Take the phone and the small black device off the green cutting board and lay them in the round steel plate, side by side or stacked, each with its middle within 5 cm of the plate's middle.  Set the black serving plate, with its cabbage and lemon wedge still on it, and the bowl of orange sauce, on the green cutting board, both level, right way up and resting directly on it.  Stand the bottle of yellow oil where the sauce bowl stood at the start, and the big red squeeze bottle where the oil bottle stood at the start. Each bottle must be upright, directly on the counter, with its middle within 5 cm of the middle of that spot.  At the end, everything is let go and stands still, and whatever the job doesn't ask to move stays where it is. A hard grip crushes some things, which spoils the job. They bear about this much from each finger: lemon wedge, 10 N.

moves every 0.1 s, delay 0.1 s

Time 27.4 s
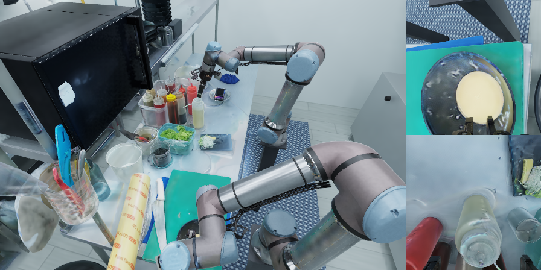C542 R494691554474597505483500401087 L490717342509590543483544412016

L508490624504504499500
L509493627505504499500
L512496628506503499500
L515499628507502499500
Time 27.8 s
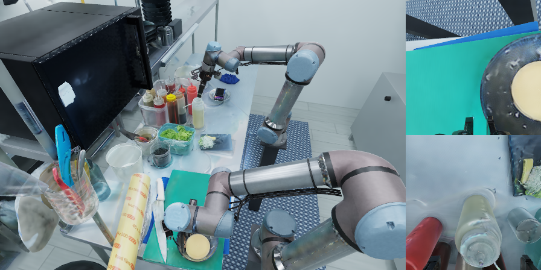C542 R494691554474597505483500401087 L491715371511588546480547414016

L519503628508500499500
L523507627509498498500
L528513625511495498500
L532517622512493498500
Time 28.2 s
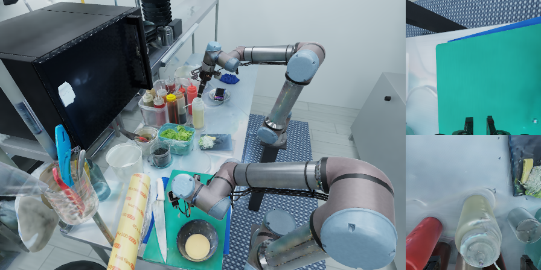C542 R494691554474597505483500401087 L495716402511585552481553417016

L536520618513492498500
L537523615514491498500
L539524614514490497500
L539525615515490497500
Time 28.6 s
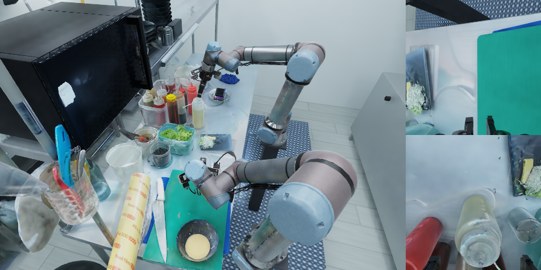C542 R494691554474597505483500401087 L502721430508579561487562422016

L540526616515490497500
L541526617515489497500
L539531611514490498500
L536534605513491498500
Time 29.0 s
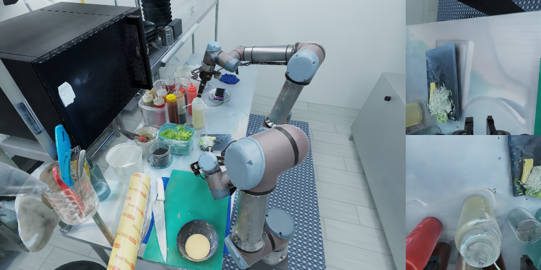C542 R494691554474597505483500401087 L511727458503571570495571429016

L530542589510493498500
L525548575507495499500
L518545555504497499500
L513540540502498499500
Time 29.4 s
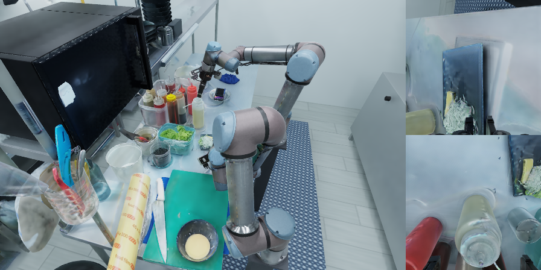C542 R494691554474597505483500401087 L518737479500565576500576435016

L508529524
L504518514
L502510507
L501505504
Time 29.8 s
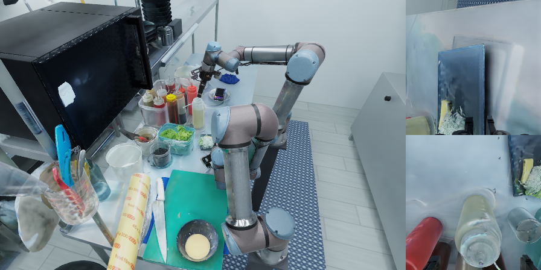C542 R494691554474597505483500401087 L520743485500565576501576435016

L500503502
L500502501
hold
hold
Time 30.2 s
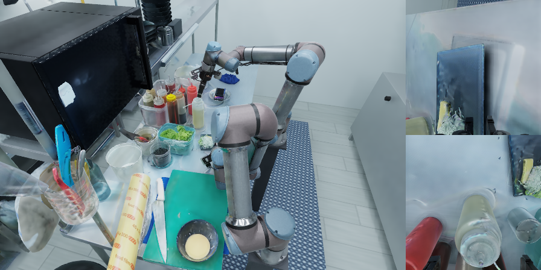C542 R494691554474597505483500401087 L520744485500564576501576436016

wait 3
L500503504
L500507508
L499512514
L499516518
